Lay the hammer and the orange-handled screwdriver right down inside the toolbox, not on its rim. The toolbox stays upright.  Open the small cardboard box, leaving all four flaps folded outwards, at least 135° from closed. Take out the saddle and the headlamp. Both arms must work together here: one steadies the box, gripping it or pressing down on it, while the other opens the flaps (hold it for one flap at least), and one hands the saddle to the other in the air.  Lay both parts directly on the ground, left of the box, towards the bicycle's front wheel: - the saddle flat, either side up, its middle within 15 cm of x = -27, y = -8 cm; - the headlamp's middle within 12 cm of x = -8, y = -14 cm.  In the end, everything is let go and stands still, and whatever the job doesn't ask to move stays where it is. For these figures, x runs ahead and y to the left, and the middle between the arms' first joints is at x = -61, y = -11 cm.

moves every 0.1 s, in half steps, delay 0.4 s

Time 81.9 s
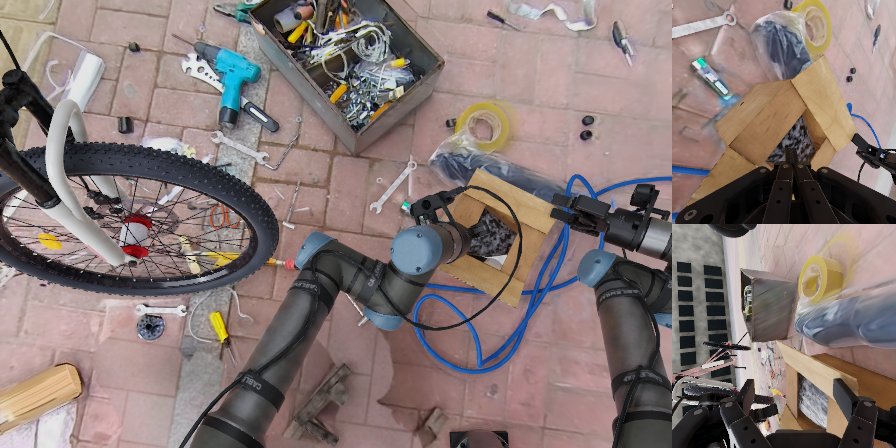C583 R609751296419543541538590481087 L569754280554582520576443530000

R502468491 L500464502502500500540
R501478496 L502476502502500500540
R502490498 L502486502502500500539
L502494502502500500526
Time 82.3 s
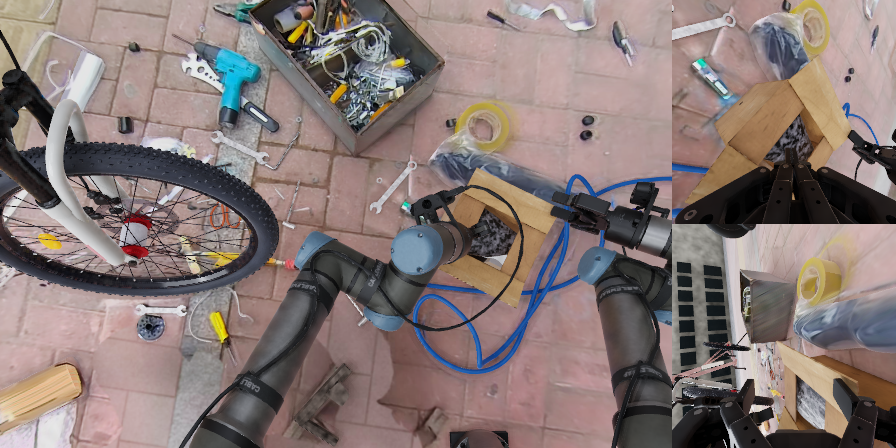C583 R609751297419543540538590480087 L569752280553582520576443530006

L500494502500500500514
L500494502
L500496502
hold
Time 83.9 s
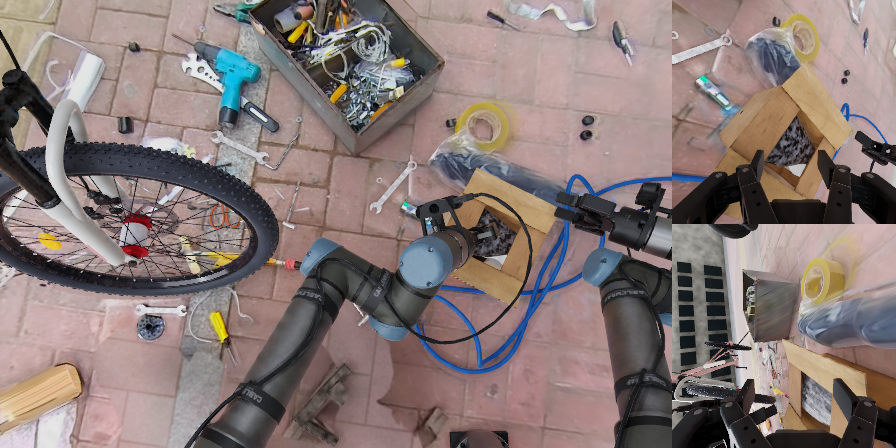C583 R610748296419543541538591481087 L568751279548583529582446518065

L453490466558516546500
L446476459558514548500
L440466450556510550500
L433456446552508549500
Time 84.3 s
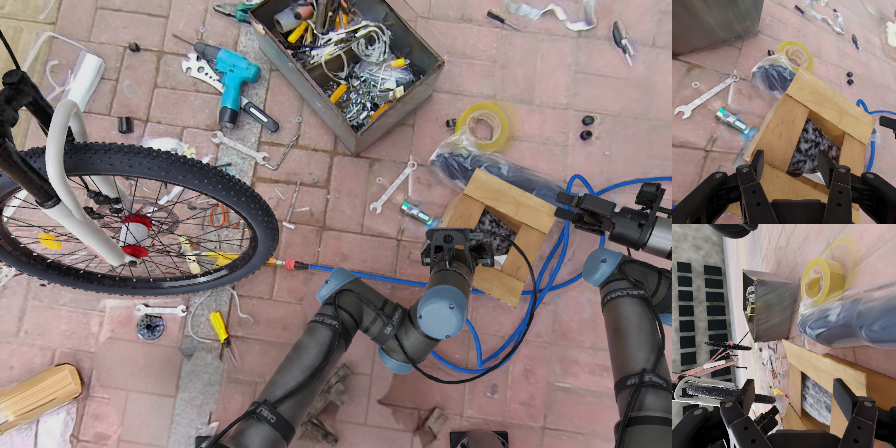C583 R610748296419543541538591481087 L564754275533580551594465494065

L429450438548502548500
L425446435543500543500
L426446431540496539500
L426450432533496534500
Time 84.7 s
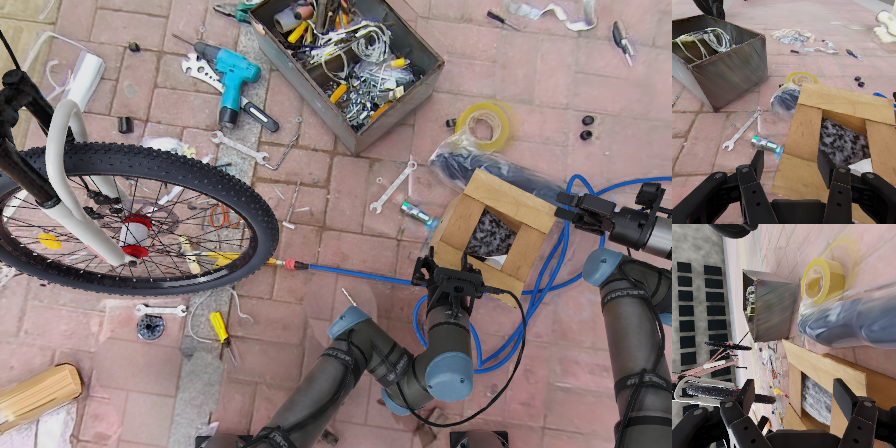C583 R610748296419543541538591481087 L552748267513562577598505479065

L433456437528492531500
L441462446521492525500
L455472458515494517500
L470484473510498510500
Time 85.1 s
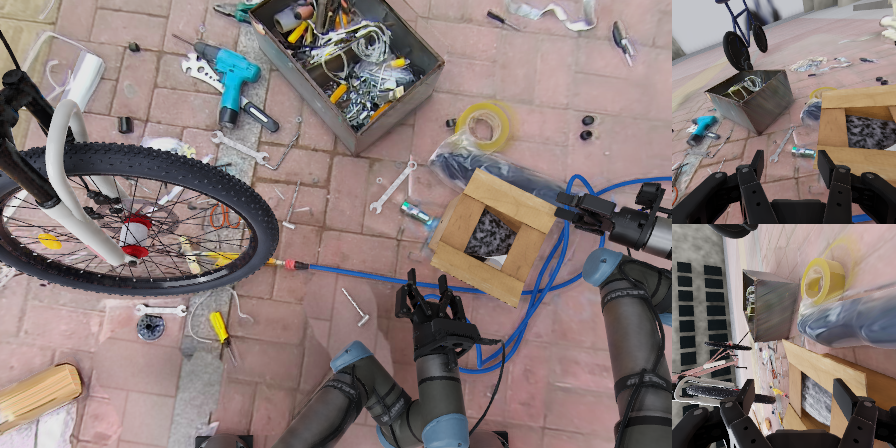C583 R610748296419543541538591481087 L540740257501544590594531484065

L488494488505500505500
L497500496
L500504498
hold
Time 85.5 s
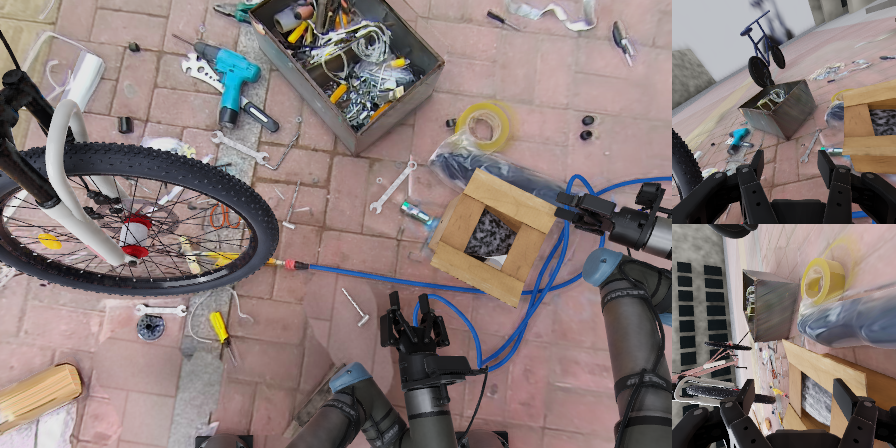C583 R610748296419543541538591481087 L531733248491531595589545493065

hold
R480506502497498496500
R433518502489496486500
R376532501483494473500
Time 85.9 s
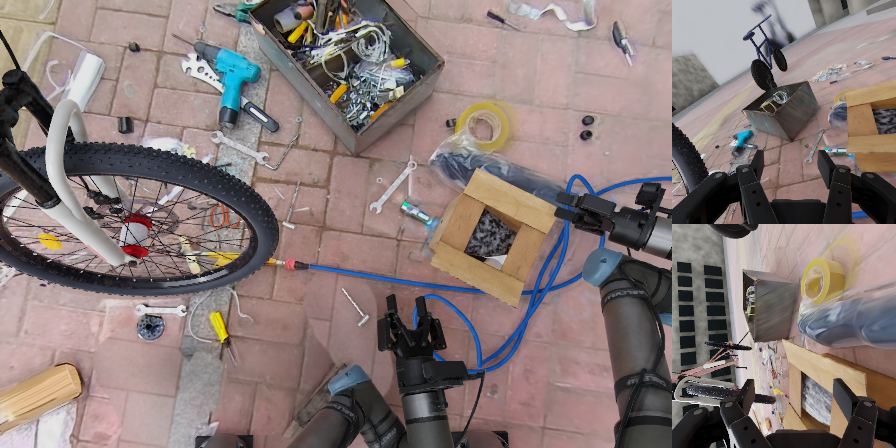C583 R610748296419543541538591481087 L530733247491530595588547494065

R341540497479496465500
R339536498483502463500
R363526497488506470500
R408512497494508479500
R457506496499504492500
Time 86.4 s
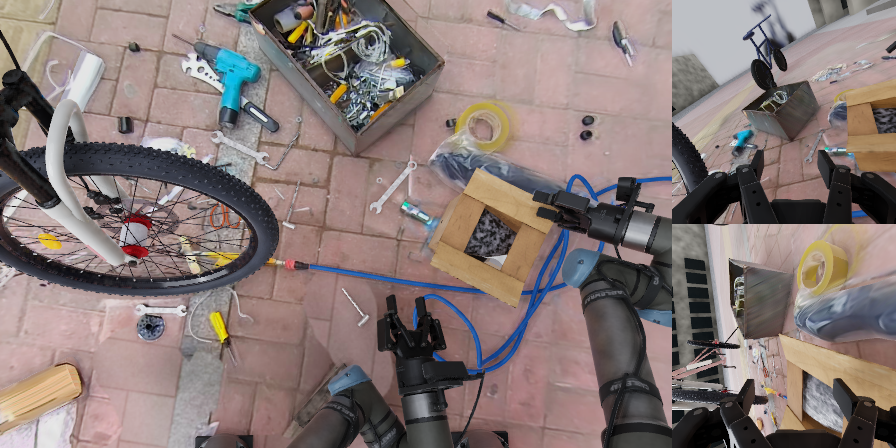C583 R596751296423553535548585476087 L530733247491530595588547494065

R487502498
hold
R500504500
R502504500
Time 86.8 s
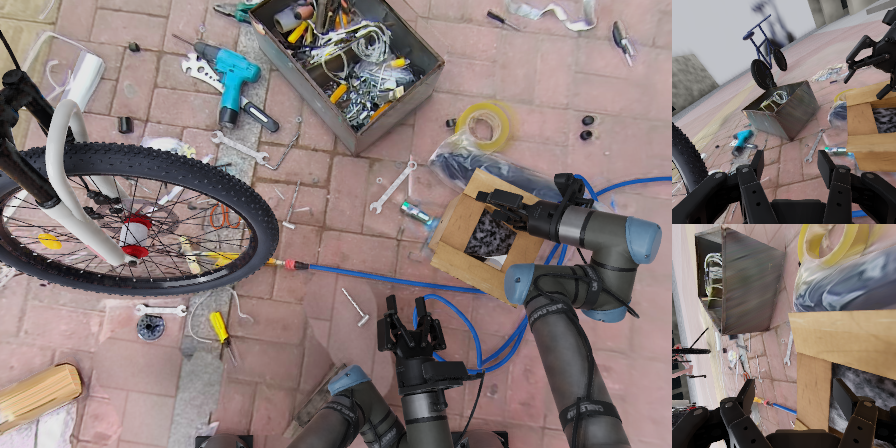C583 R573755296435568534561573469087 L530733247491530595588547494065

R502504500
hold
hold
hold
R498514498
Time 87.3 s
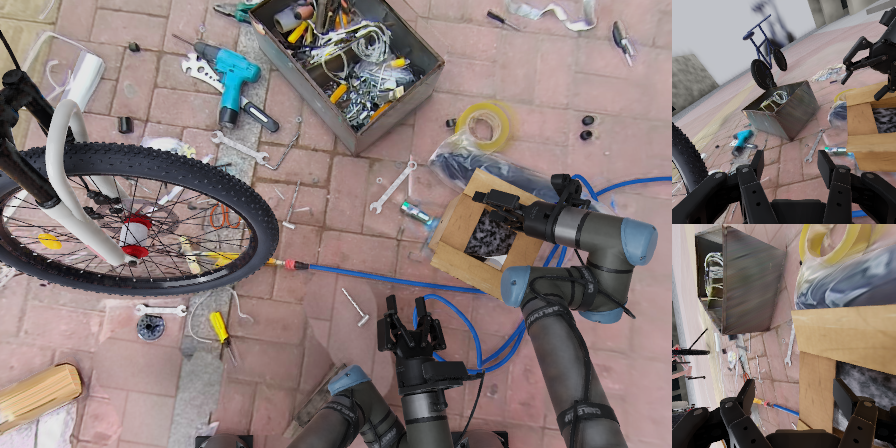C583 R573755296435568534561573469087 L530733247491530595588547494065

R496524499
R496534499
R496534501
R496528501
R498516500
R500504500
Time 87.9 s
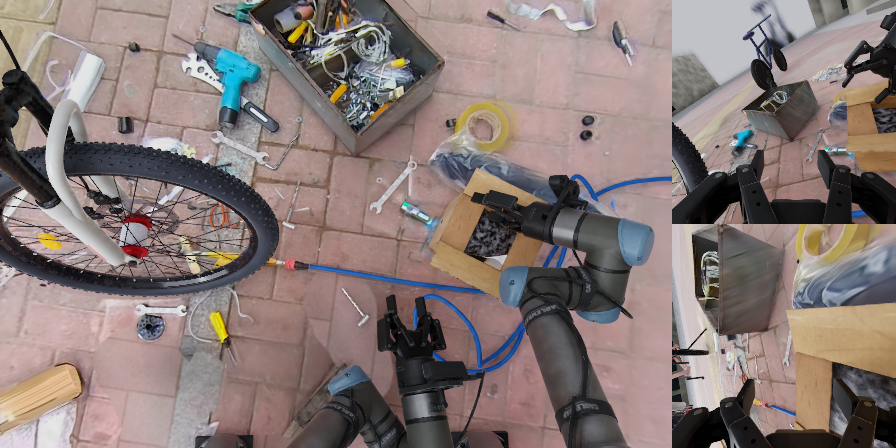C583 R573758296435568534561573469087 L530733247491530595588547494065

R491502504
R479502510
R479494510
R489484508
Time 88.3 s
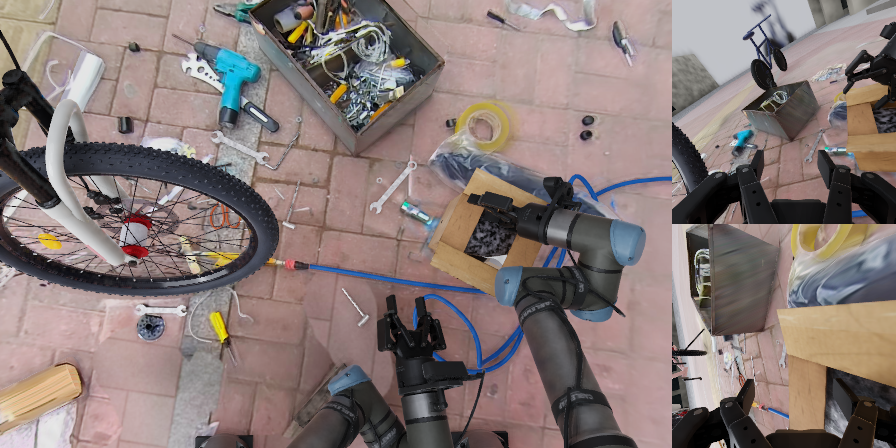C583 R573762296435568534561573469087 L530733247491530595588547494065

R493474505
R487468507
R489476506
R487478507
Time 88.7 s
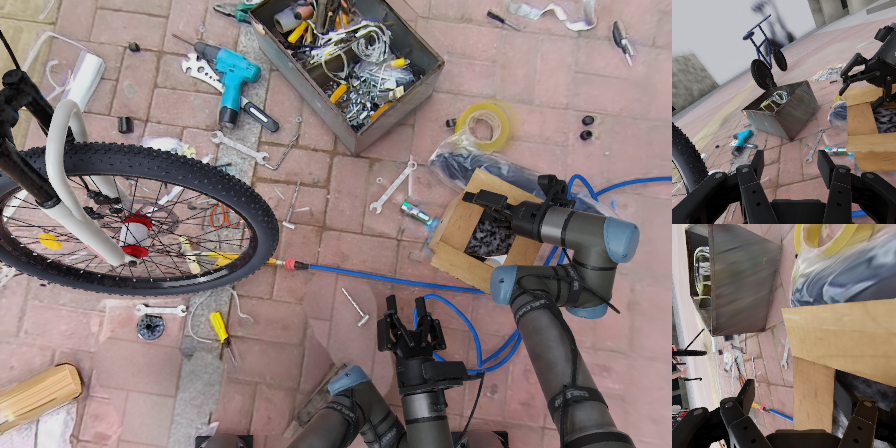C583 R570761297435568533561573469087 L530733247491530595588547494065

R485478509
R479470510
R483474509
R481478510
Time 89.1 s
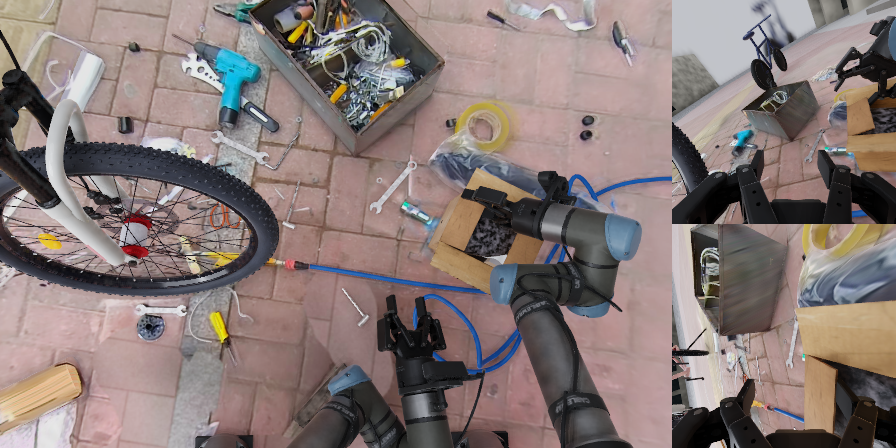C583 R568758298435568533561573469087 L530733247491530595588547494065

R478480512
R474480515
R474480515
R474480513
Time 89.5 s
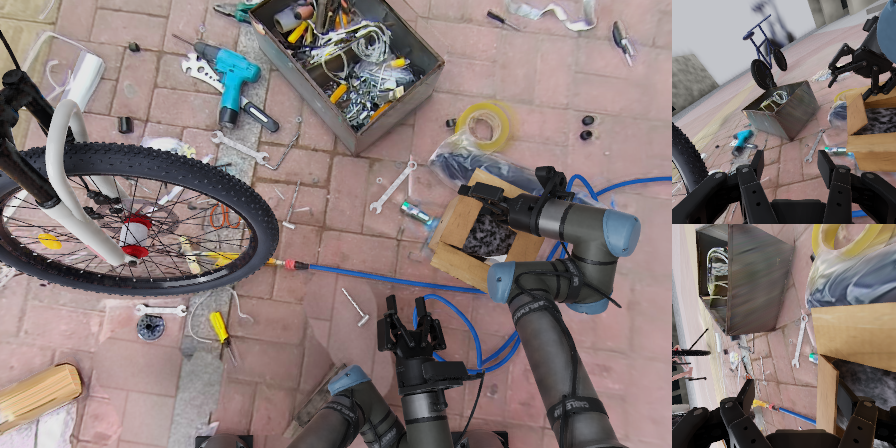C583 R565754299435568533561573469087 L530733247491530595588547494065

R479486510
R479492510
R478498512
R470502516
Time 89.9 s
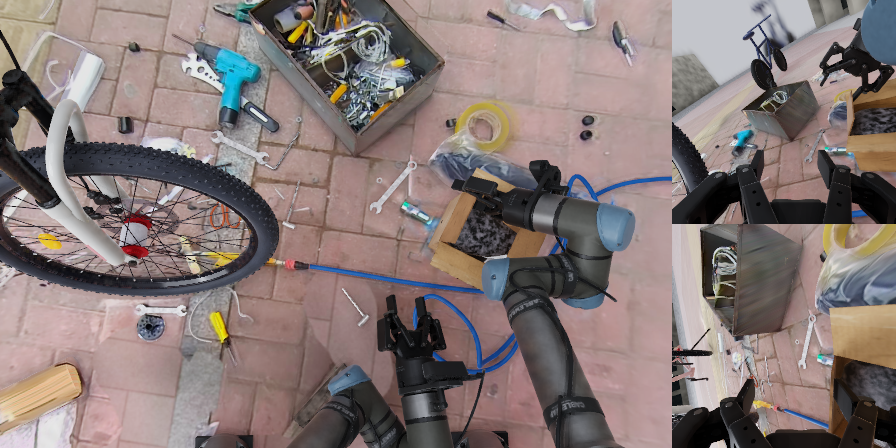C583 R561751302435568533561573469087 L530733247491530595588547494065

R469504518
R469504518
R474502515
R478510512
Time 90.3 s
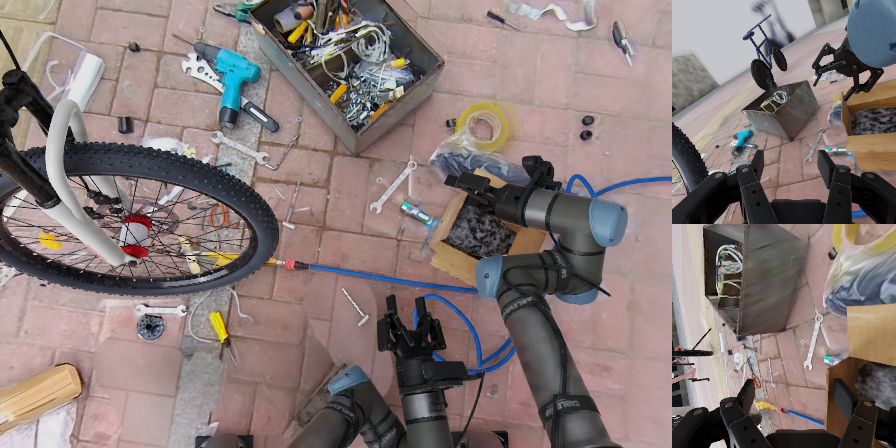C583 R557750303435568534561573469087 L530733247491530595588547494065

R481516510
R481520510
R483516509
R483516509
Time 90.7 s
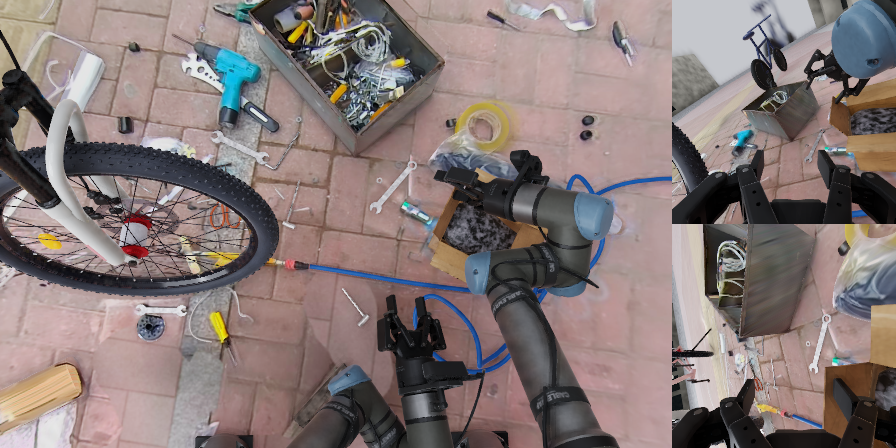C583 R552751306435568534561573469087 L530733247491530595588547494065

R485514509
R487512507
R493506505
R496502503
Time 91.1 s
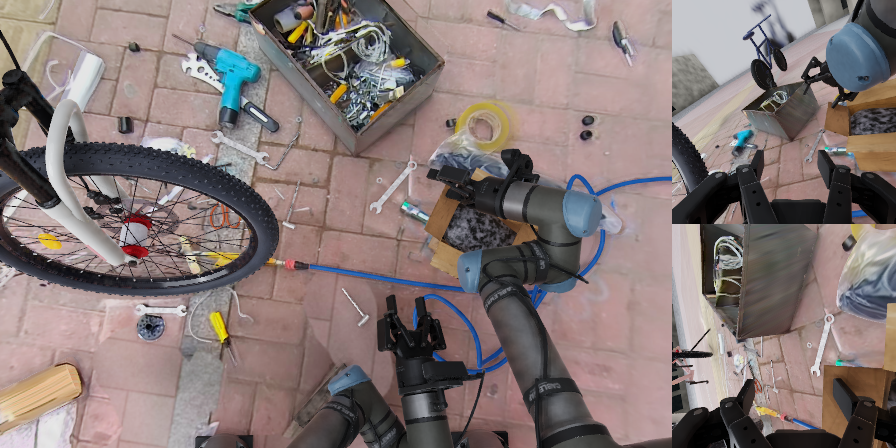C583 R549754308435568534561573469087 L530733247491530595588547494065

hold
R502488500
R506476497
R509466496
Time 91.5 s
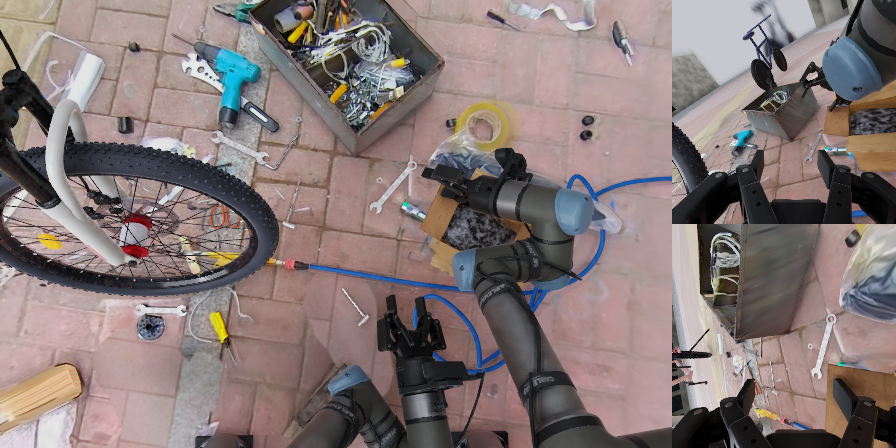C583 R547756309435568534561573469087 L530733247491530595588547494065

R511462496
R509468496
R506480497
R502490500
R502496502
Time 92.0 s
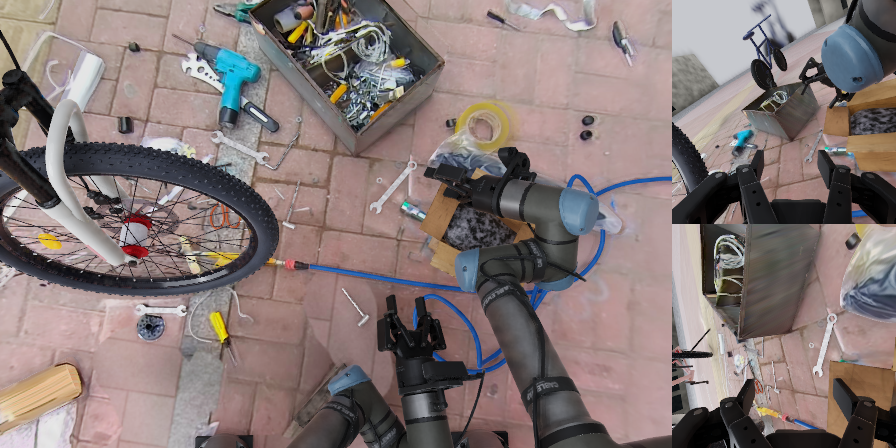C583 R548752308435568533561573468087 L530733247491530595588547494065

R500496502
R500496500
R500496500
hold
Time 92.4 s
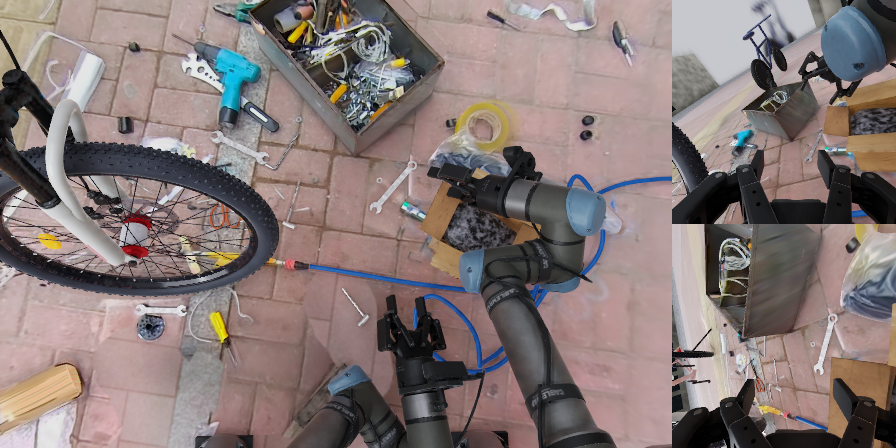C583 R549750308435568533561573469087 L530733247491530595588547494065

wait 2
R502502500497500496500
R512510498492504489500
R524518496486508480500
R538526487480512469500
R550528476475514462500
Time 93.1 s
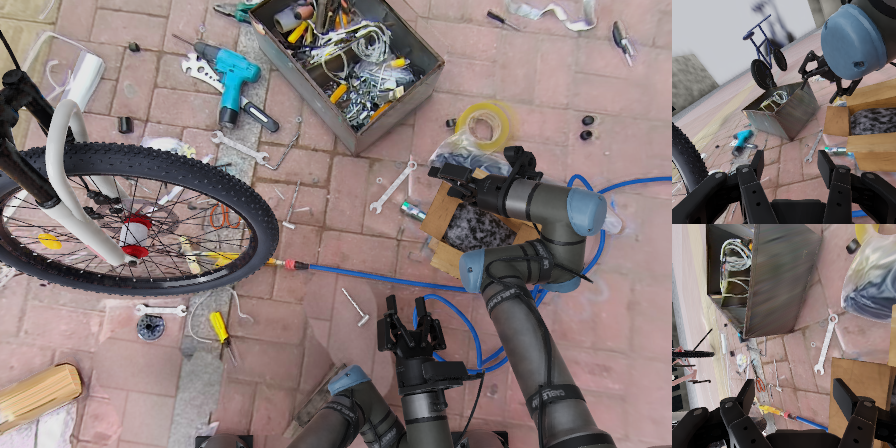C583 R549750308435568534561573469087 L530733247491530595588547494065

R564524463471514455500
R575518453472514450500
R581508444474510450500
R581498442477508451500
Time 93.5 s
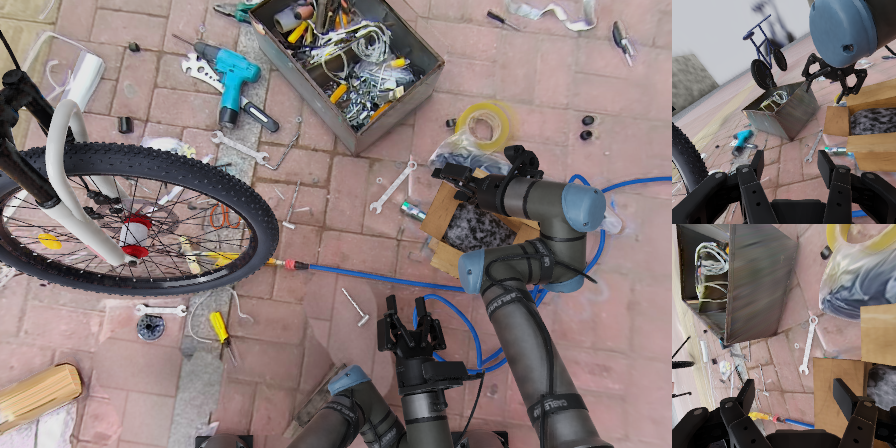C583 R554753306447580529568561459087 L530733247491530595588547494065

R573490446480504459500
R559486454484504466500
R537490471490502479500
R516494487496502491500
